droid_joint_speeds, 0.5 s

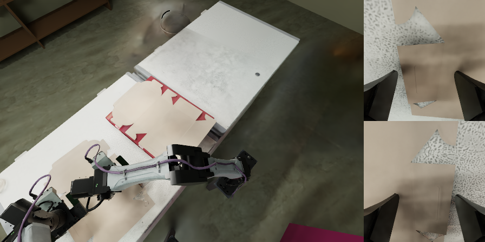R joints 52 135 113 -57 21 52, 324 127 22, 39 -9 -92, -5 -100 7, 85. L joints 17 109 72 -41 0 20, 339 347 20, 21 6 -98, -5 -100 -7, 86. Camera 90 18 777, 29 -31 -91, -72 -69 0

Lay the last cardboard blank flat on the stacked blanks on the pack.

[0.00, -0.03, -0.05, 0.05, -0.02, 0.01, 0.01, 0.02, 0.02, 0.02, -0.01, 0.03, 0.00, 0.01]
